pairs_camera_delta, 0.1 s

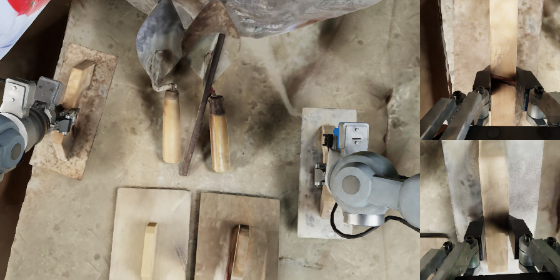R 232 63 1135, 3 1 100, 100 3 -3, 24. L -277 -62 1170, 20 -22 95, 95 27 -14, 23. Camera 1189, 0 -32 -95

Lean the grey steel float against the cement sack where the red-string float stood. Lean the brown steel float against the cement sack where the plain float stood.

R: position x=+0 y=-18 z=-5 rotation rx=+4.9 ry=-0.5 rz=+0.2 grip=-24 | L: position x=+5 y=-15 z=-7 rotation rx=+5.0 ry=+1.7 rz=+0.0 grip=-23
